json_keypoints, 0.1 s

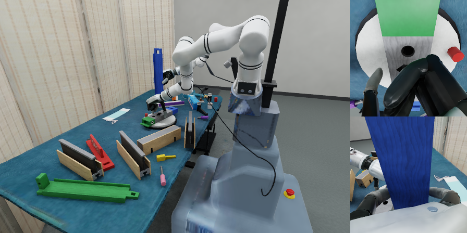R 550 -175 212, 10 95 -30, 99 -13 -8, 60, tips -4 86 133, -14 136 153, -15 87 76, -34 79 72, -51 80 66. L 479 -8 53, -7 -24 -97, 96 -28 0, 91, tips 6 69 143, 17 151 151, 21 87 84, 37 78 73, 54 80 67. Camera 1 906 486, 34 -85 -40, -93 -37 -1
{"right": {"points": [538.3, -288.2, 247.9, 510.7, -169.2, 215.0, 590.1, -179.8, 208.2], "thumb": [-4.2, 85.8, 132.8], "index": [-13.7, 136.4, 153.0], "middle": [-15.4, 86.8, 76.4], "ring": [-34.2, 78.7, 72.5], "little": [-51.4, 80.2, 66.2]}, "left": {"points": [486.8, 21.4, 169.1, 531.9, -23.1, 53.0, 425.4, 8.0, 52.8], "thumb": [5.9, 68.7, 143.3], "index": [17.0, 150.5, 150.5], "middle": [21.2, 86.7, 83.7], "ring": [37.0, 77.7, 72.6], "little": [54.3, 80.3, 67.3]}}

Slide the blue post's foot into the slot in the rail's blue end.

{"right": {"points": [538.2, -288.4, 247.7, 533.1, -172.4, 212.9, 567.5, -177.0, 209.9], "thumb": [-4.3, 85.0, 133.7], "index": [-13.8, 135.5, 152.9]}, "left": {"points": [486.5, 20.8, 161.3, 529.8, -23.3, 45.1, 426.2, 6.8, 45.2], "thumb": [5.9, 68.4, 143.4], "index": [17.0, 150.6, 150.5], "ring": [37.0, 77.7, 72.5]}}
